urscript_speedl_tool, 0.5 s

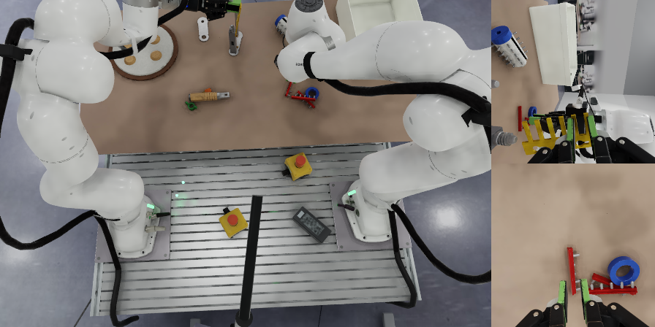R 149 1025 617, 0 100 -1, 94 0 -33, 21. L -35 857 767, 98 16 -7, 17 -98 12, 21. Camera 1083, -1 96 29, 100 1 0

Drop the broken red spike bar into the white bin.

speedl(in_tool([0.000, 0.000, 0.000, 0.00, 0.00, 0.00]), a=5) # right
rq_move(196) # right
speedl(in_tool([0.028, -0.040, 0.001, -0.18, -0.14, 0.15]), a=5) # left
rq_move(254) # left
